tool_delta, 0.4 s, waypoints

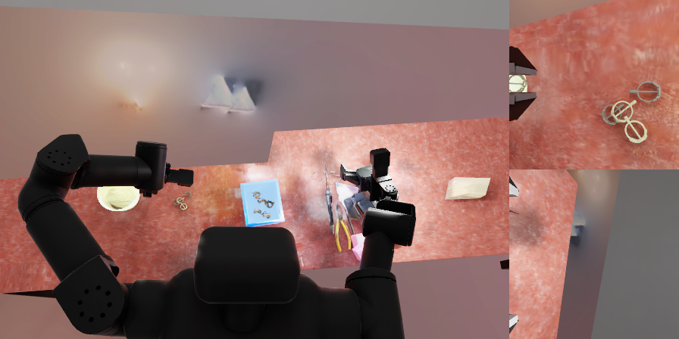R 339 1120 455, -18 57 80, 97 -2 23, 107. L -336 1213 385, -29 96 -1, 2 0 -100, 19. Camera 1259, 1 94 35, 100 -1 0

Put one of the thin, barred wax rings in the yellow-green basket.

L499500462498519472489
